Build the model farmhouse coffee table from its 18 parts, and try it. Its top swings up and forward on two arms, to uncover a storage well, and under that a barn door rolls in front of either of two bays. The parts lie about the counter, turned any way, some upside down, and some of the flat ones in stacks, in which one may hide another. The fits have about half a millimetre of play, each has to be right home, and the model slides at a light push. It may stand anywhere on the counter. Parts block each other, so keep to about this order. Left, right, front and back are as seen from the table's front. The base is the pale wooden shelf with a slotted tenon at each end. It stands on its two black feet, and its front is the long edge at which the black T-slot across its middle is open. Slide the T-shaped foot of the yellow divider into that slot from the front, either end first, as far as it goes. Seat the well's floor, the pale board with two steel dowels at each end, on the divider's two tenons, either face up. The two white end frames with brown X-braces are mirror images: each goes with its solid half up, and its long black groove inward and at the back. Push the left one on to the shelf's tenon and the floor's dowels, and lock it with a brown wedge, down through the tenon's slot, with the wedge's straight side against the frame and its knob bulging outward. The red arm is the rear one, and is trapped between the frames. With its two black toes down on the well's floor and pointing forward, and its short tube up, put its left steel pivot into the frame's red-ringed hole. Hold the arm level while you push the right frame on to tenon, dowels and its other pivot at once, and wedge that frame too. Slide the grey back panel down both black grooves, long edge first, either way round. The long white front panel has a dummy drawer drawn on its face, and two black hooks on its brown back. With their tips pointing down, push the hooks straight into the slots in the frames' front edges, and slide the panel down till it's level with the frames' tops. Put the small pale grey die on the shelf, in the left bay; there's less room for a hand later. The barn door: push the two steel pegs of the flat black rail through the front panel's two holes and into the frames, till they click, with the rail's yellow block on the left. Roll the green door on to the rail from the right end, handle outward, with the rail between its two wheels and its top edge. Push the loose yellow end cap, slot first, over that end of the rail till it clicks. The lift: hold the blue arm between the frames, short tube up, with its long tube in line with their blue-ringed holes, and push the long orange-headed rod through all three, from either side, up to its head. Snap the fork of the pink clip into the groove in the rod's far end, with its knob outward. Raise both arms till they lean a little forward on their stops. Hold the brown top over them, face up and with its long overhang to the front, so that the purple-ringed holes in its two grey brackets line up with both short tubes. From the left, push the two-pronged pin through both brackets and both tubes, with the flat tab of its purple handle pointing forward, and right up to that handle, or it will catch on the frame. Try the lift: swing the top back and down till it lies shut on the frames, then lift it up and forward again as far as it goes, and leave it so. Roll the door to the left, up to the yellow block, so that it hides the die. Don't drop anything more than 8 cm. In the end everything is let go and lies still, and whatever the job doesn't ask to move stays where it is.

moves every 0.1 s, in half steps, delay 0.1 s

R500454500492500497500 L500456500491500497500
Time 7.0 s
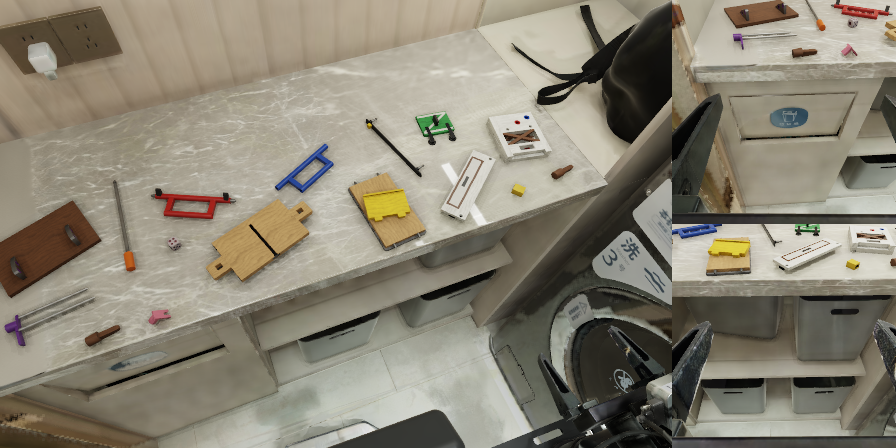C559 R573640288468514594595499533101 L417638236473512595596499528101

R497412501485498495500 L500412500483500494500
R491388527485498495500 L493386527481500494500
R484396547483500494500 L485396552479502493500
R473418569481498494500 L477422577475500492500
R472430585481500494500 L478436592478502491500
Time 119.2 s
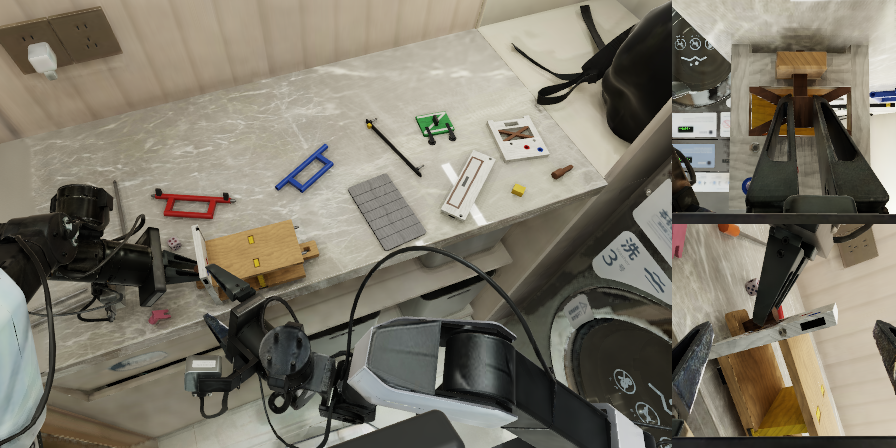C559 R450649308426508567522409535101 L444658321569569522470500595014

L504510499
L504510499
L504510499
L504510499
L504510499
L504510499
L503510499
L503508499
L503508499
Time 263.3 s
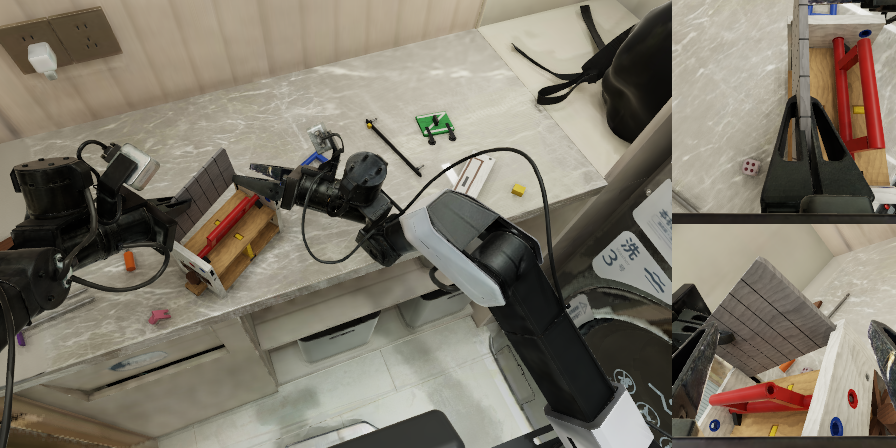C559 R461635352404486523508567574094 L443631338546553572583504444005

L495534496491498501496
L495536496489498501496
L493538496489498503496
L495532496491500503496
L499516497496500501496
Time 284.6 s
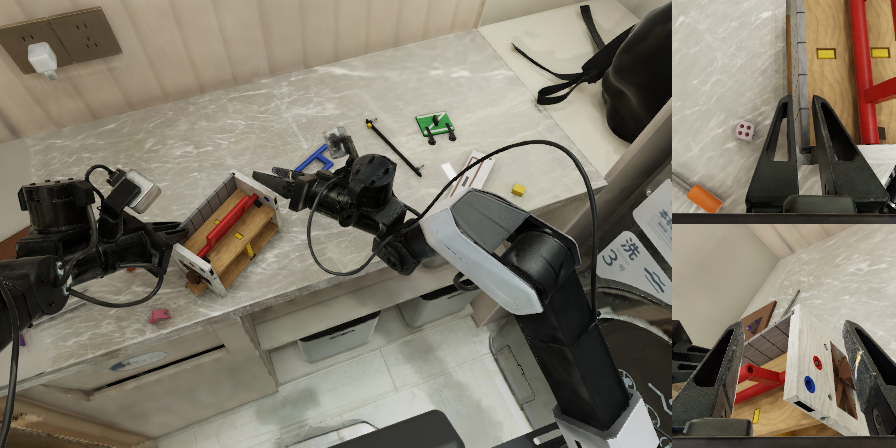C559 R471639355413506549540568562062 L437643331545563563582499443015

R566516503490528478500 L513440475496490488500
R566512503492526480500 L552444488490486484500
R550510502494518485500 L563454495494492487500
R550512502494518485500 L568464504497496489500
R556514504495520484500 L573474509496494488500
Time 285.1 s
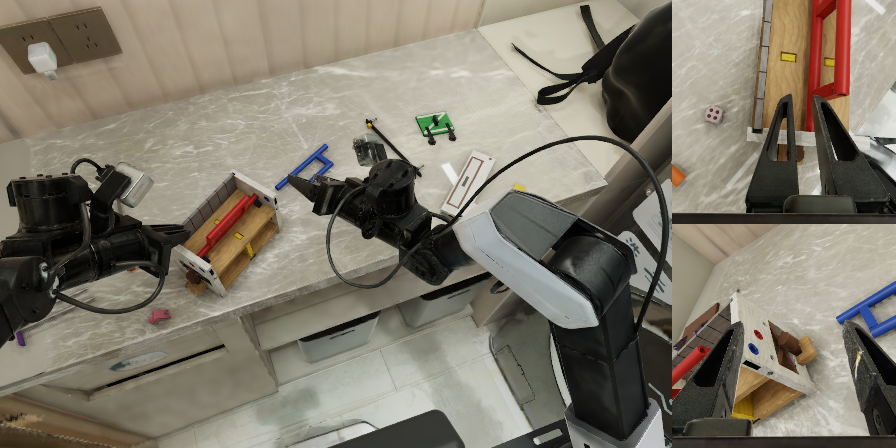C559 R485643355427524564562564547062 L444636327545565562587485453015

R558512502494520485500 L578476511496496488500
R561512505494522485500 L581480510495496490500
R564516504493522483500 L580478512495494490500
R562514504492520485500 L578476511497496489500
R566514505492522485500 L578474511496494486500
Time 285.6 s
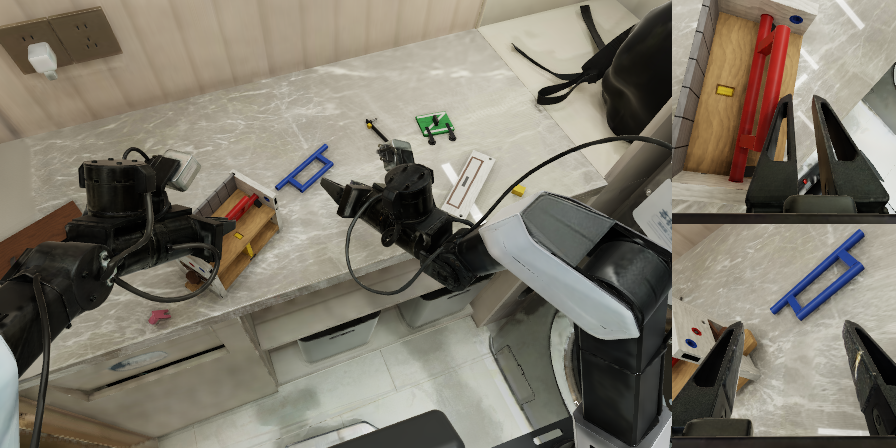C559 R500647356444537575577556530062 L462635331546566560588474461015

R574516505493524483500 L579474509492492485500
R562514504494520485500 L569474508496494488500
R562512504492520485500 L539476504500498494500
R568516504493524483500 L515478501
R559512505494520485500 L506476500
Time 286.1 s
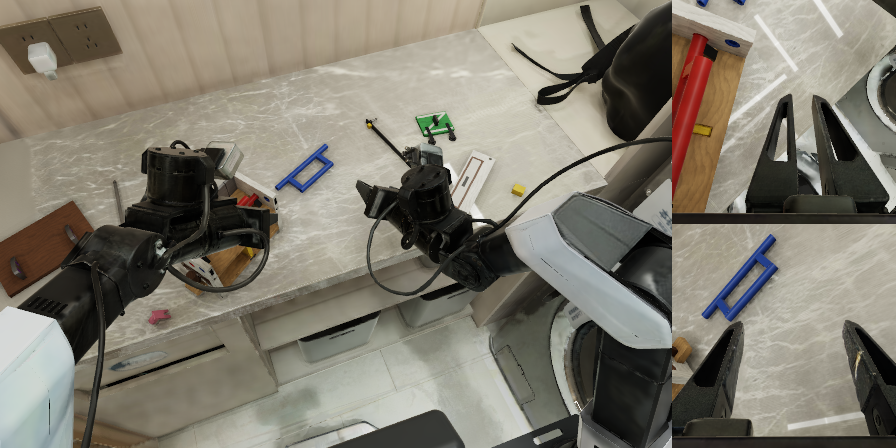C559 R516651358466548581589545510062 L473634332547567558588466467015

R560514503492520485500 L504476499505500497500
R570514504493526483500 L503478499505500497500
R556510504494520487500 L503478499
R556512504494520485500 L503478499506500496500
R568514505494528481500 L504478499
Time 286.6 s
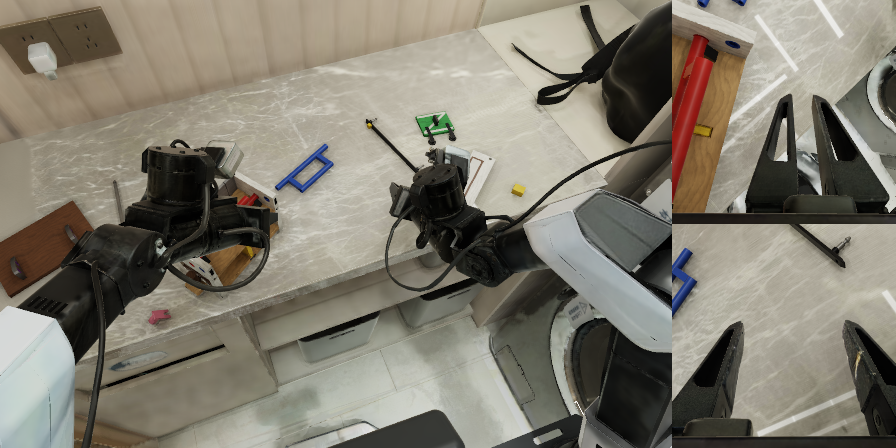C559 R531656358489556582594532491062 L473634332547566558588467467015

R547506505496520488500 L503478499
R539506504494518487500 L504476499
R545510504492522485500 L504478499
R540510505494518487500 L503478499
R535510503494516487500 L503476499
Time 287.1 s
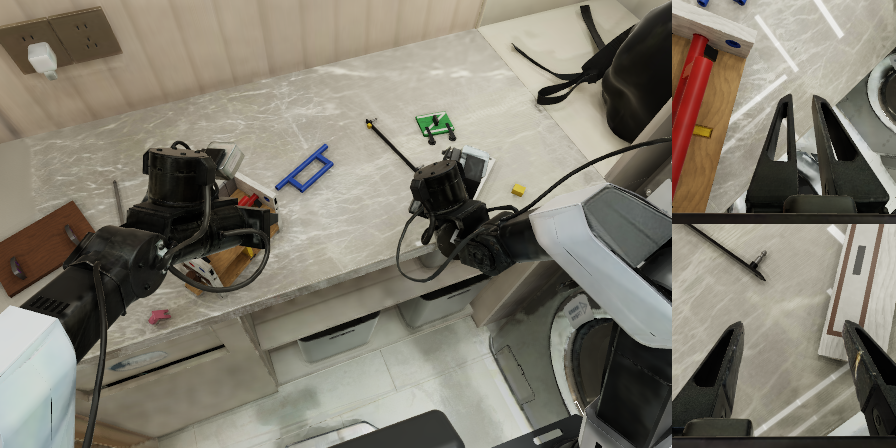C559 R543658359511560579594519473062 L473635332547566558588467467015

R531508502496518488500 L504476499
R524506504495516490500 L504478499
R520506504497512491500 L503478499
R516502503498508493500 L503476499
R515504501496510492500 L504476499
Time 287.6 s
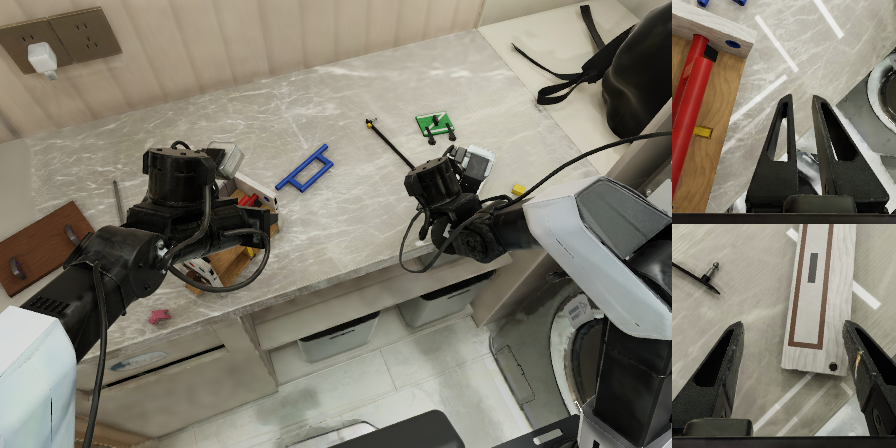C559 R548660359525561575592509461062 L473635332547566558588467467015

R516504501495516490500 L504478499
R514504502496516488500 L503478499
R512504502496514488500 L503476499
R506502502498508493500 L503476499
L504476499
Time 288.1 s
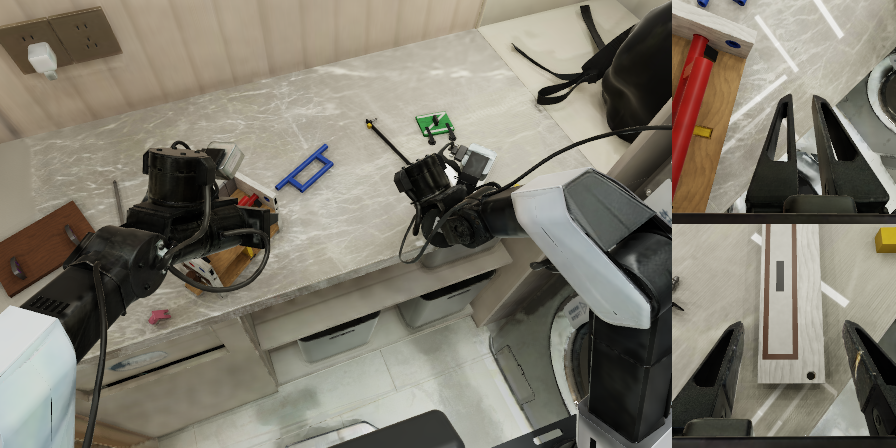C559 R553661359540561569586500450062 L473635332547566558588467467015

L504476499
L504476499
L503476499
L503476499
L504476499
L504476499
L503476499
L503476499
L504476499
L505476497
L505476497
L503476499
L503476499
L503478499
L504478499
L504478499
L503476499
L503476499
L504476499
L504478499
L503478499
L503476499
L504476499
L504476499
L503476499
L503476499
L504476499
L505476497
R504514506497498501500 L504476499
R510530514 L503476499
R514536515 L503478499
R515536513 L504476499
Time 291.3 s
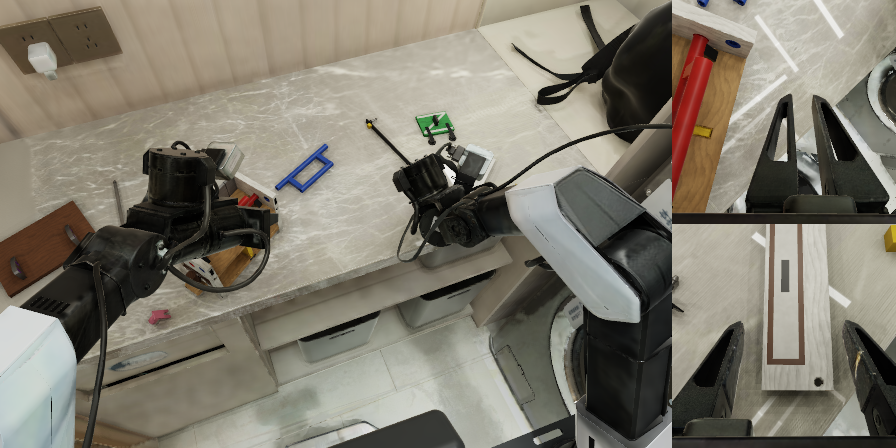C559 R553664361539561569587500450062 L473635332547567558588467467015

R511524510 L504476499
R510518509 L503476499
R506510506 L503476499
R503504503 L504476499
L505476497
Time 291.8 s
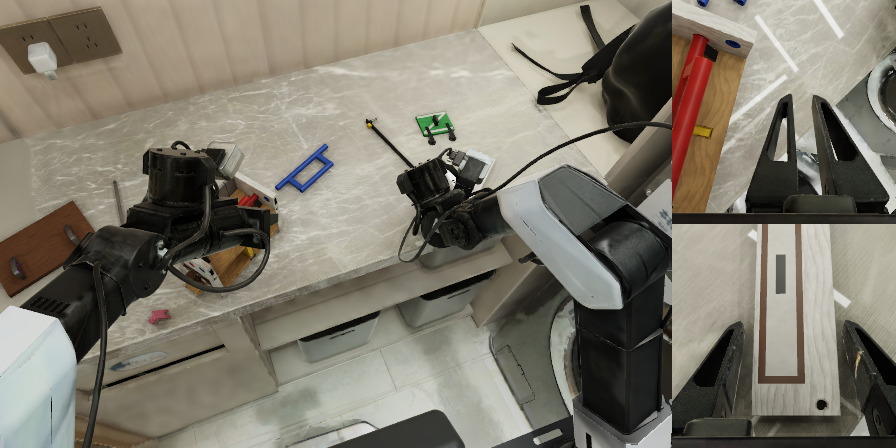C559 R554668363539561568587500450062 L473635332547567558588467467015

L503476499
R502500501500500500460 L503476499
R502500501500500500460 L504478499
R502500501500500500460 L504476499
R502500501500500500460 L504476499
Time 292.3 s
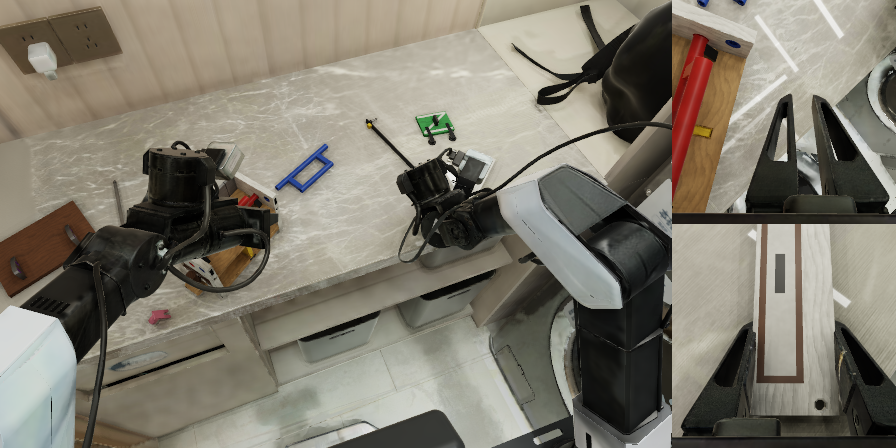C559 R554668363539561568587500450046 L473635332547567558588467467015

R502500501500500500460 L503476499
R502500501500500500460 L503476499
R502492501 L504476499
R502482501 L505476497
R500466500 L503476499
R495450503504502501490 L503478499
